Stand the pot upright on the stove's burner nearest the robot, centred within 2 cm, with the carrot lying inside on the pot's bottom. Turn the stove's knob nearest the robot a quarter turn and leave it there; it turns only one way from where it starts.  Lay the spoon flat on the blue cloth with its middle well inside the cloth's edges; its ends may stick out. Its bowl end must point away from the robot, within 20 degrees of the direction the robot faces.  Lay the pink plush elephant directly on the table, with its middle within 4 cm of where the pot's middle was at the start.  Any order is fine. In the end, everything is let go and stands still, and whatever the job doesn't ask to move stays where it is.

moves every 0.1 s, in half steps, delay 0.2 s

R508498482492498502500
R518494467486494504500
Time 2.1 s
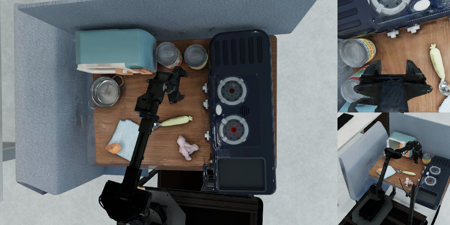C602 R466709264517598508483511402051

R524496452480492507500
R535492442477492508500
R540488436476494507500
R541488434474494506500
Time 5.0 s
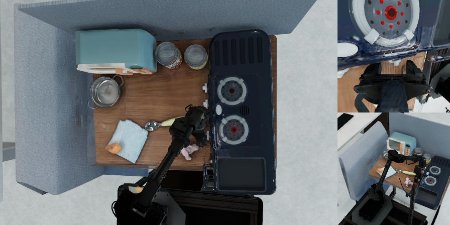C602 R480720226501592462505462408051

hold
hold
hold
R500500500500500500465
R500500500500500500465
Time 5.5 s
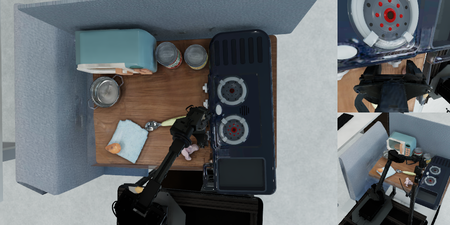C602 R481721226502592462505462408051

R500500500500500500479
R501500503500500500489
R499500502500500500489
R500500500500500500489
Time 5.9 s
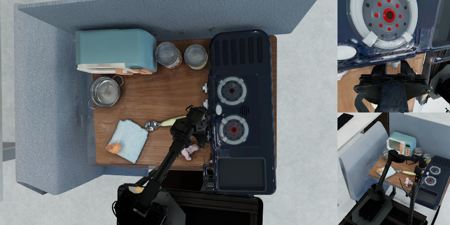C602 R481720226502592462505461408028

R498498503514500499490
R498494508528500499490
R499492506536500502490
R500494504539500503490
R501494503540500502490
R501492503540500502490
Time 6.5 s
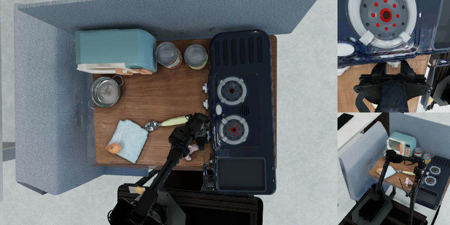C602 R481721226502598481505481402028

R501494503538500501490
R501494503538500501490
R501494503538500501490
R502492501538500501490
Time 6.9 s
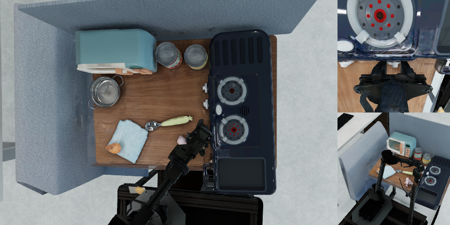C602 R481720227500600509505509401028

R502494501537502500490
R503494502537502500490
R502494501521502500490
R502494501507502499490
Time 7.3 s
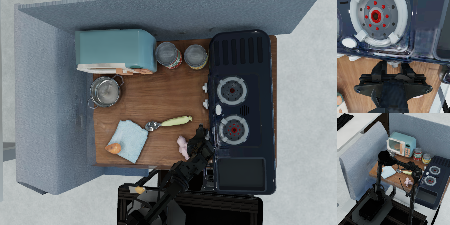C602 R481720227498594535505535407028

R501496503
R501496503
R501496503
R501494503
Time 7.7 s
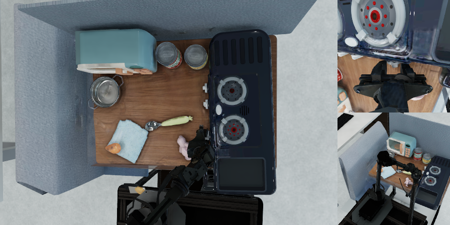C602 R481720227498593537505537407028

R501496503
hold
R499498502500500500521
R500498500500500500521
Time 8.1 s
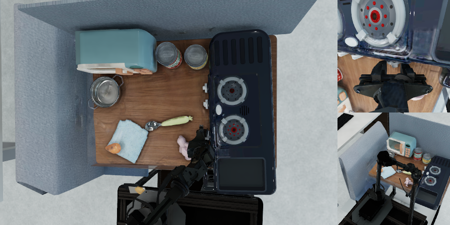C602 R481720227498593537505537407028

R497498501500500500514
hold
R497500505490498501500
R494502510481498501500
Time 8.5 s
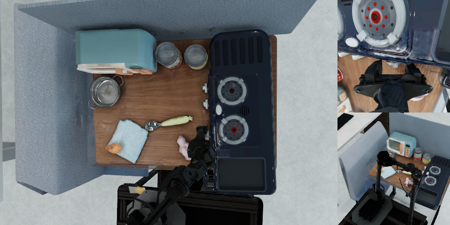C602 R481720227499593538505538408047

R496500511482496499500
R491504511475494500500
R493506508464496498500
R493506508463494497500
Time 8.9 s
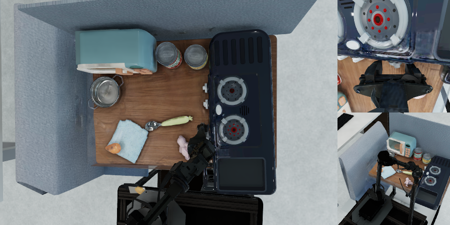C602 R482719227500597526502526403047

R493508508462494499500
R494508506460496498500
R495508504461496497500
R495508502461496497500
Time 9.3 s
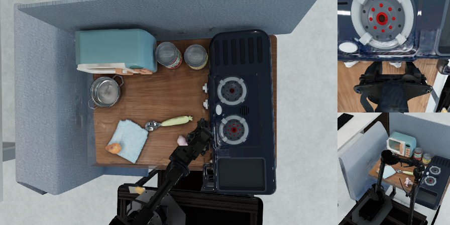C602 R482720228500600498503498400047

R496506500460496498500
R497506498460496498500
R499504497461498497500
R498506499477498496500
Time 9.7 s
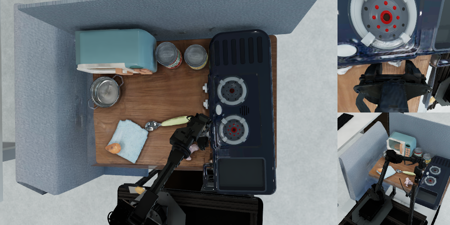C602 R481720227501596471504471404047

R496506503492498498500
hold
hold
hold
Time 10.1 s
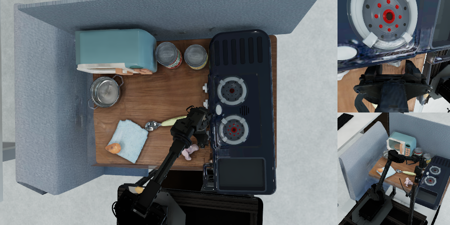C602 R481720226501593463504463407047

hold
hold
R501502503500498500469
R502500501500498500469
R500500500500498500481
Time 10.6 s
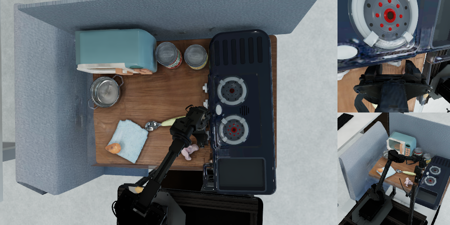C602 R481720226502592462505462408035

R500502500500500500487
R500500500500500500487
R500500500500500500487
R502500501515500502490
R501500498529500502490
R503500499537500503490
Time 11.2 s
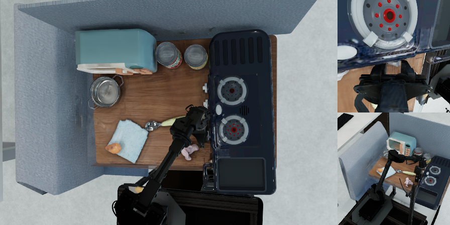C602 R481720226503593462505462408029

R503496502540500502490
R504496500540502502490
R503496499540502502490
R503496502538500501490
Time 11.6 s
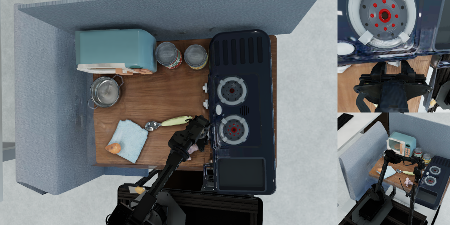C602 R481720226502599488505488401029

R504496500538500501490
R504496500538502501490
R505496498538502501490
R505496498538502501490
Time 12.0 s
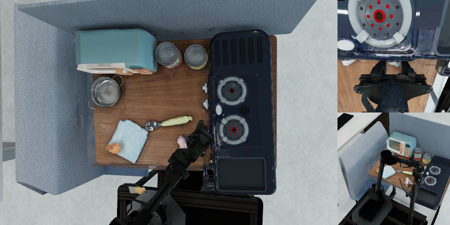C602 R481720227500599515505515401029

R504496497537502500490
R504498497521502500490
R505498496507502499490
hold
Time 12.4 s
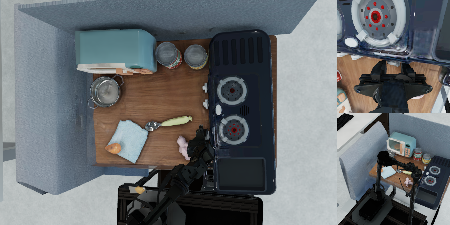C602 R481720227499593536505536407029

R504498500
R503498499
R503498499
R504498500
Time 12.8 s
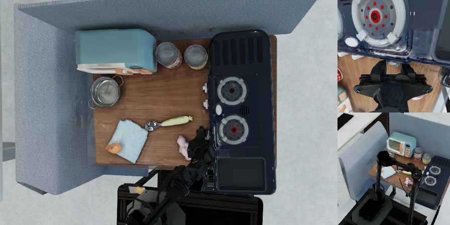C602 R481720227498593537505537407029

hold
hold
hold
R500500500500500500519
R500500500500500500519
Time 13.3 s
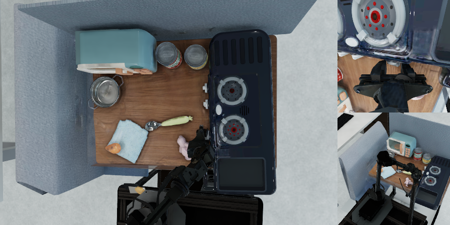C602 R481720227498593537505538407029

R498500499499502502513
hold
R499474490
R501450482
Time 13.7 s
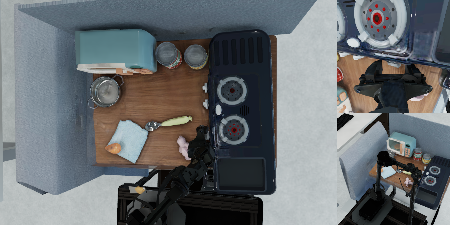C602 R481720227500592538506538408047

R476432489496496495500
R451428493492492493500
R434450511494488494500
R425476527494486494500
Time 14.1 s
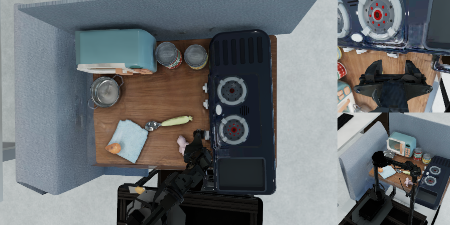C602 R477710224499594534504534406047

R424490529491484495500
R451494518496488495500
R450496520495488497500
R440498522490490497500
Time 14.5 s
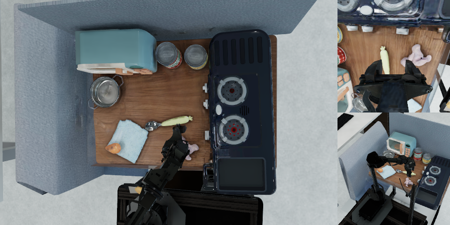C602 R465707228499596530511530405047

R425500527489486496500
R449500517493488496500
R450502516492488498500
R441500520489490496500
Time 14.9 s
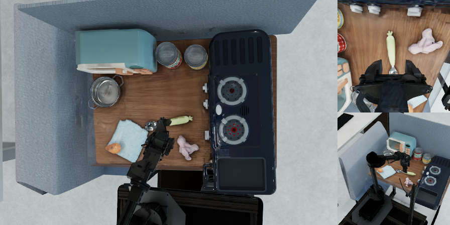C602 R454707232499597525516525405047

R428498526489486496500
R449500517493488496500
R450502516493490496500
R441500520490490497500
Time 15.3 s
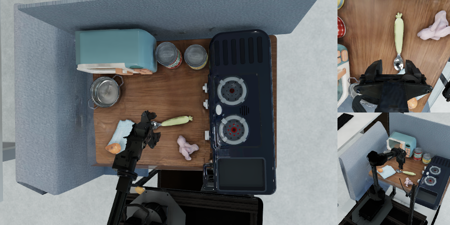C602 R443706236499598520521519404047

R426500525489486496500
R453502515493490496500
R451504514493490496500
R441502520490492497500
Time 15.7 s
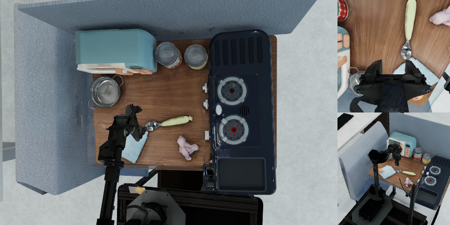C602 R433706240499599514526514405047

R426502525489488496500
R452504512493490496500
R452504512494490499500
R442502518489492499500
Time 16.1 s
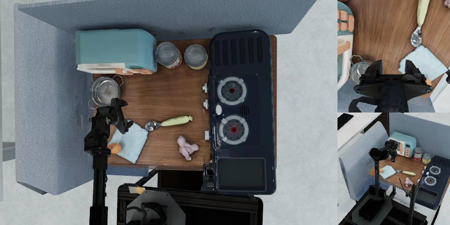C602 R422706243500600509531508405047

R436504520489492499500
R448506512492492498500
R463516509495494497500
R473524508
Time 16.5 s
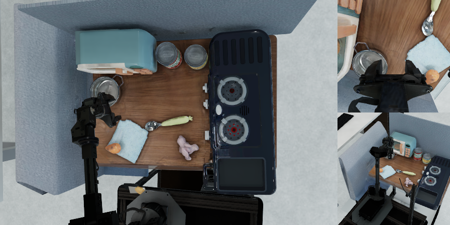C602 R412705247500600504535503407047

R476526505496496500500
R479520504
R483516506
R484514505
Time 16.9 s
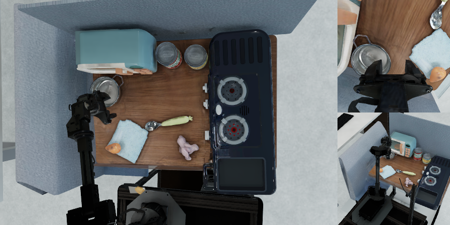C602 R409709248501600501537500407047

R484514505
R484512505498498499500
R485512503
R487510502
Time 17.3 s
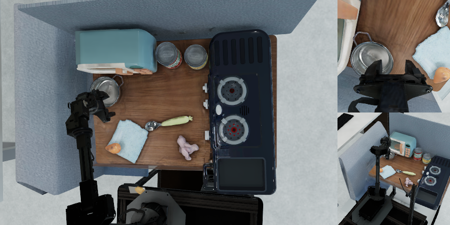C602 R407712249501600501538500407047

R490506501
R493502501
R496502500
R496502500
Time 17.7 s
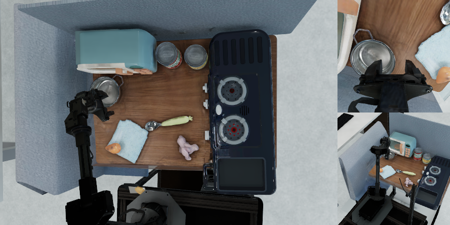C602 R406713249501600500538499408047

R496502500
hold
hold
hold
hold
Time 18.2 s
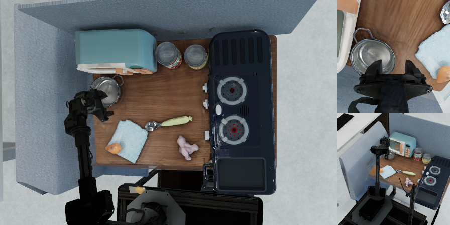C602 R405713249502600500538499408047

R503514502500498500489
R506524501500498500489
R508528498497500498493
R508524498
R509524496
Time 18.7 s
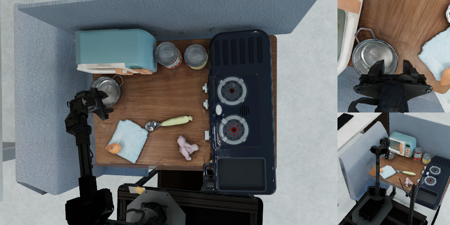C602 R405715250501600502538501408036

R510522494
R509518496498498499500
R512518495
R512520495
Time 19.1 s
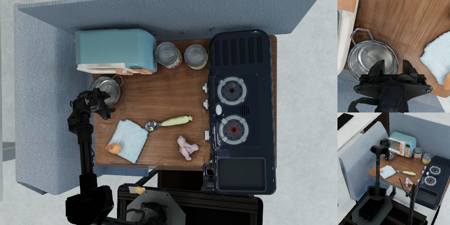C602 R405719250501600501539501408036

R509514496
R506508497
R506504497
R506502497
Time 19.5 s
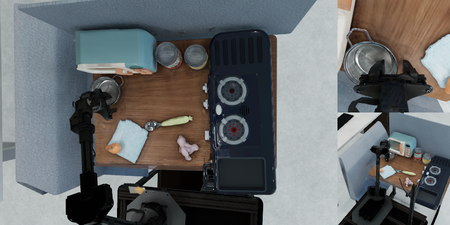C602 R405721250501600501540501408036

R506502497
R506504497
R506504497
R505500498
R504502500
hold
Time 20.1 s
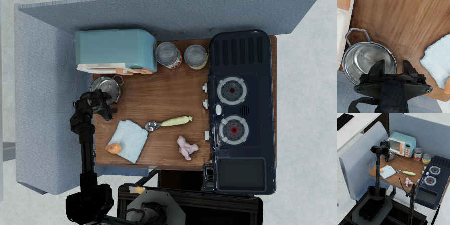C602 R405721249501600500540500408036

R503500499498500499464
R503500499498500499464
R499500502500500500479
R499504497498500499490
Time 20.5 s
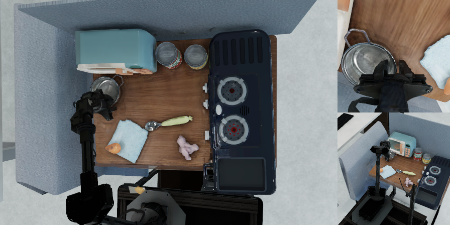C602 R405721250501600501540501408010

R501502498498500499490
R500502500500500500490
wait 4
R499470502
R498438503
R498412503
R499396506506500501491
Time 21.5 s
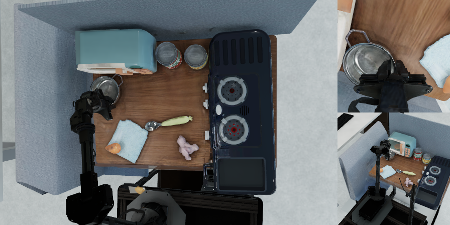C602 R406718249503600497540496408009

R497374510511502504491
R496368507511502504491
R511374504510506503491
R526382498511510501491
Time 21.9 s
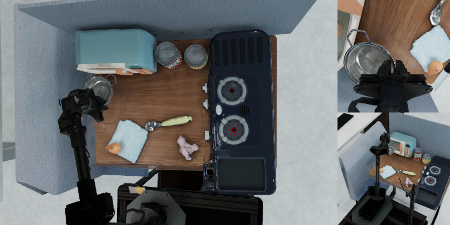C602 R406700248503600495540494409009

R551426491511518501491
R567464487511524501491
R574482482509524500491
R575492480509524500491
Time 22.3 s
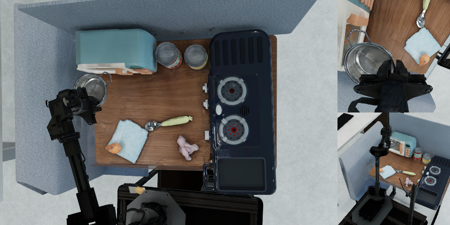C602 R413686247502600497531496405009

R575492480510524499491
R573492479508524498491
R575492480508524498491
R575494480510524499491
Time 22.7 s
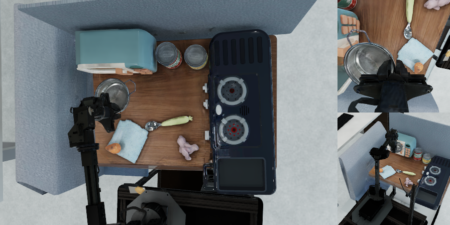C602 R427688243502600498516497401009

R575494480508524498491
R575494480508524498491
R577496481508524498491
R576496478508524498491
